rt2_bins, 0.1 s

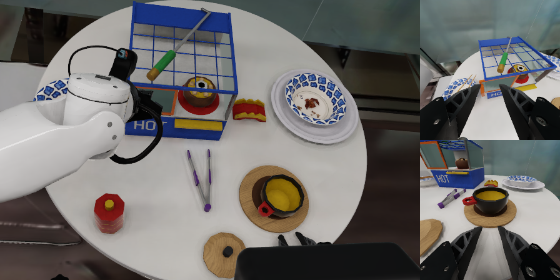R 252 -236 23, 90 8 -43, 9 -100 0, 30. L 500 110 228, 76 -21 -62, -27 -96 -1, 35. Camera 5 141 856, 50 -23 -83, -13 -97 19

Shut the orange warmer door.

0 128 128 128 128 128 128 146 125 128 123 128 128 130 123
